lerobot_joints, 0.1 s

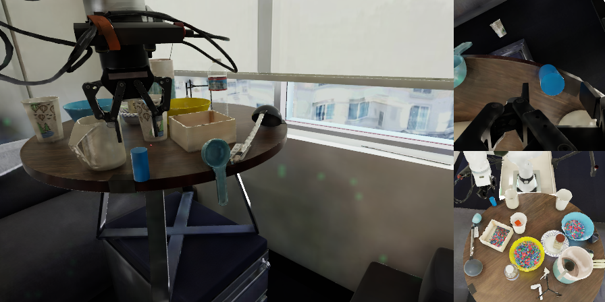R joints 17 -38 -40 -141 -27 109 -66, 340 -206 91, -2 -3 -100, -85 52 0, 58. Camera 55 -603 234, 76 54 -36, 57 -82 -3
{"j1.pos": 16.6, "j2.pos": -38.4, "j3.pos": -40.2, "j4.pos": -141.4, "j5.pos": -26.9, "j6.pos": 108.8, "j7.pos": -65.8, "grip.pos": 66}

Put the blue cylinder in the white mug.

{"j1.pos": 16.7, "j2.pos": -39.4, "j3.pos": -41.1, "j4.pos": -142.2, "j5.pos": -26.1, "j6.pos": 109.8, "j7.pos": -67.3, "grip.pos": 66}
